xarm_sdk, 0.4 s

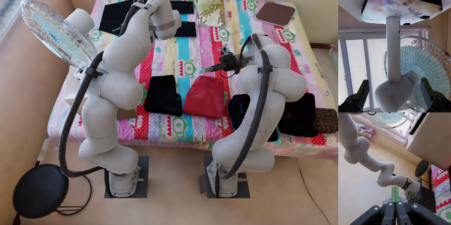R 471 -182 346, -38 92 9, 44 26 -86, 0. L 546 310 486, -17 96 -22, -99 -17 2, 91. Camera -195 35 1133, 45 -1 -89, 0 -100 1
right.set_servo_cartesian([471.0, -181.7, 346.4, -84.1, -30.1, 19.2])
right.set_gripper_position(0)
left.set_servo_cartesian([545.9, 310.2, 485.8, 175.0, 77.0, -85.2])
left.set_gripper_position(850)

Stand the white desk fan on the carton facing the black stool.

right.set_servo_cartesian([470.9, -181.6, 346.5, -84.1, -30.1, 19.3])
right.set_gripper_position(2)
left.set_servo_cartesian([548.0, 307.0, 487.8, 174.7, 76.5, -84.6])
